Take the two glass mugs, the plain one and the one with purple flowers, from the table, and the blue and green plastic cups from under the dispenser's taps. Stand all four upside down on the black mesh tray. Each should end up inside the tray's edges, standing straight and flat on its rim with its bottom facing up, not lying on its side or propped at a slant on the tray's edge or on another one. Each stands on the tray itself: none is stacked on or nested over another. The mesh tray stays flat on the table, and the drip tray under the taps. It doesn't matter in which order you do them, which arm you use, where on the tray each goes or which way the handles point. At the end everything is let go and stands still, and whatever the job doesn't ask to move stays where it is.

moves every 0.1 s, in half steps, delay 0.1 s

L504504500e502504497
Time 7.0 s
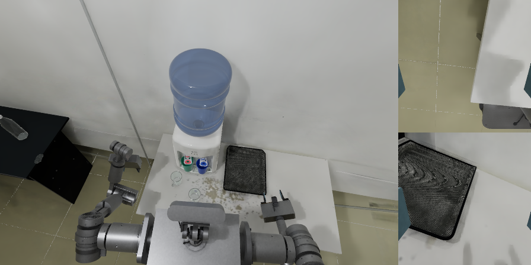C557 R605803343505539592595471507082e606777212 L405799378501600503600499493082e397774335

L517518504504502505500e511512490
L533534507509502508500e520524480
L552548507513504509500e528534468
L571554505518506509500e537540457
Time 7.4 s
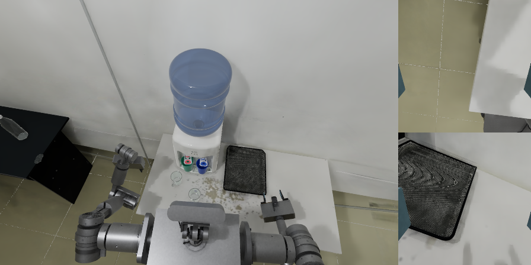C557 R605803343505539592595471507082e606777212 L409803380497600509600504494082e400777332

L589554502522508507500e544544450
L608548498527512503500e549544441
L622536490530514498500e552542433
L632520482530514491500e551536431
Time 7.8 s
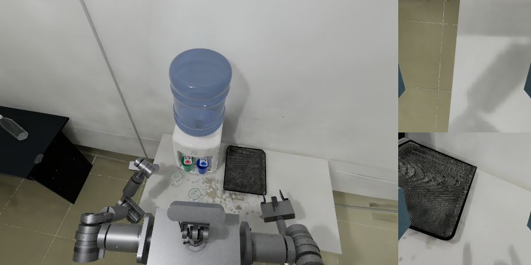C557 R605803343505539592595471507082e606777212 L429813381495595529599509490082e409786321

L637504476530514486500e550530430
L635490470530514483500e547524430
L623478467526514481500e544518435
L601470467522512481500e535512444
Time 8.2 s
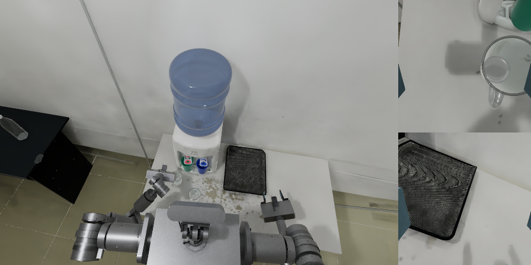C557 R605803343505539592595471507082e606777212 L457811377508586551598501483082e419792307

L575474472515508484500e526508460
L545486481508504491500e515504476
L520496491e507500493
L507500497
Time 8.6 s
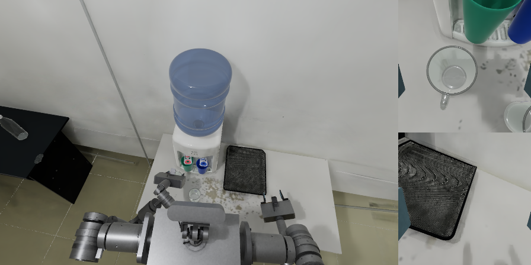C557 R605803343505539592595471507082e606777212 L470806373519579559597493479082e423794299

hold
L503502499
L503504499
L503504499
L501502498
R492500502499500509500 L498510499507502500500
R485500502496500517500 L497522501515504498500
R480500502498500518500 L493530500517504499500
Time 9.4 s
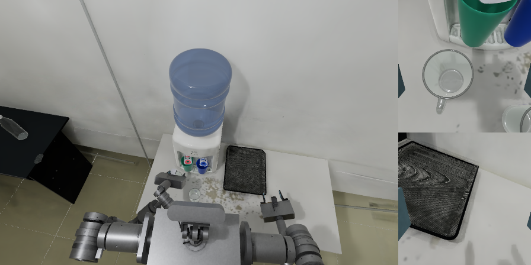C557 R604804343503540592597475508082e607777213 L471807373520575562597493477082e421795297

R480498502498500518500 L491530499517504499500
R482500503497502519500e538498510 L492528497517504499500e461514442
R481498504497502519500e539498513 L492530497517502499500e470510436
R480500502496498517500 L492530497517502499500
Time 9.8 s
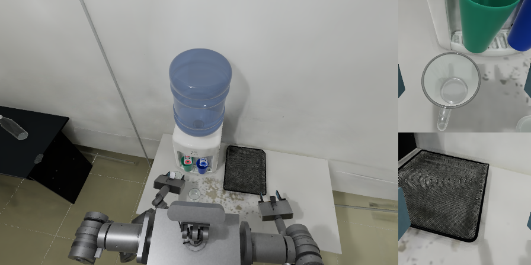C557 R600804343498542591599490507082e612777214 L470812374524565572596495473082e411798287

R480500502498500518500 L492530497517504499500
R482500503498502518500 L491530499517504499500e472502444
R482500503497500519500 L491530499517504499500e482498439
R482500503497500519500 L492532497515502498500
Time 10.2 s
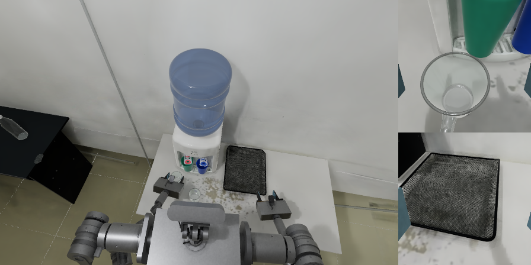C557 R596804343492543590600504507082e614778216 L468817374527554580595497470082e404799277

R480498502497500519500 L492530497517502499500
R480498502497500519500 L494528501514502500500
R482500503498502518500 L496528502512502500500
R482500503498502518500 L499524509507502500500
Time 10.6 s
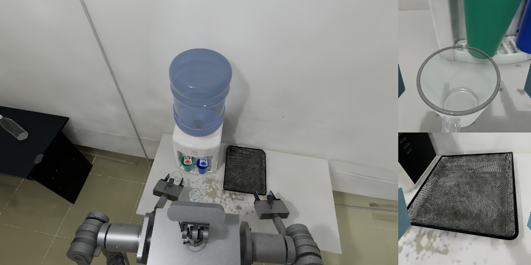C557 R592804344486544589598518506082e616778217 L468822375528543586595499469082e401798271

R480500502497500519500e520498510 L503524514
R480500502497500519500e522498510 L505520518
R482500503498500518500 L505520518
R482500503497500519500 L505518518
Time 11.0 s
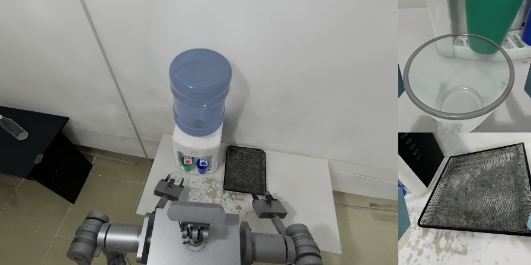C557 R588804344481543588595532505082e618778219 L468828377529542586595500468082e400798271

R482500503497500519500 L505518518
R482498503498502518500 L502512511500500500494
R480500502498502518500 L501502503500500500494
R480500502497500519500e510500506 L500500500500500500487
